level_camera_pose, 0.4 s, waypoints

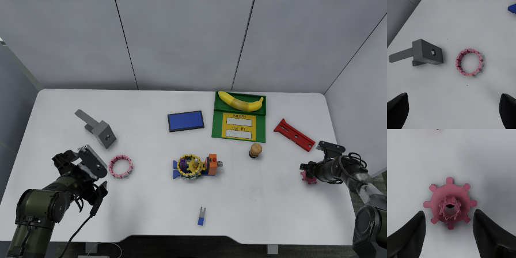R 434 903 300, 6 97 25, 96 0 -27, 45. L -251 689 233, 4 81 58, 64 42 -64, 89. Camera 952, 2 89 46, 100 -2 0
R608726325506597525596500473045 L437672308504581558564542436089

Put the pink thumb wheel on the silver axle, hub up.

R609731327506597525596501473045 L437672308504581558564542436090
